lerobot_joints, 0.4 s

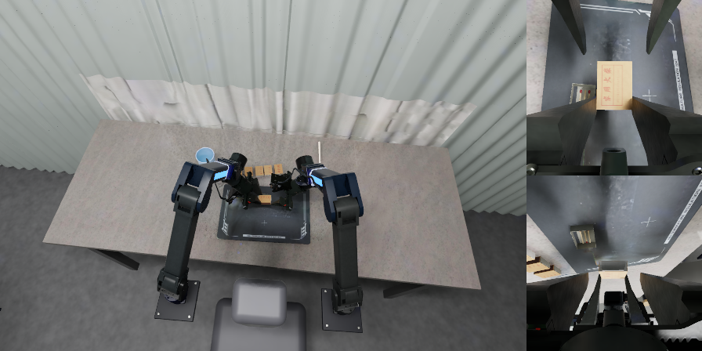R joints 15 133 83 -32 -43 -68, 379 -32 105, -10 70 -71, -99 1 15, 60. L joints -16 136 86 -33 37 -111, 379 26 84, -12 -61 -79, -99 1 15, 36. Camera -100 -21 1161, 48 3 -88, 6 -100 0
{"right_j1.pos": 14.8, "right_j2.pos": 133.1, "right_j3.pos": 82.5, "right_j4.pos": -31.6, "right_j5.pos": -43.4, "right_j6.pos": -68.4, "right_grip.pos": 72, "left_j1.pos": -16.4, "left_j2.pos": 135.7, "left_j3.pos": 85.7, "left_j4.pos": -33.0, "left_j5.pos": 37.4, "left_j6.pos": -110.7, "left_grip.pos": 43}

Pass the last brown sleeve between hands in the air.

{"right_j1.pos": 15.3, "right_j2.pos": 133.9, "right_j3.pos": 82.4, "right_j4.pos": -30.1, "right_j5.pos": -43.7, "right_j6.pos": -67.7, "right_grip.pos": 66, "left_j1.pos": -16.5, "left_j2.pos": 135.8, "left_j3.pos": 85.9, "left_j4.pos": -33.2, "left_j5.pos": 37.6, "left_j6.pos": -110.7, "left_grip.pos": 31}
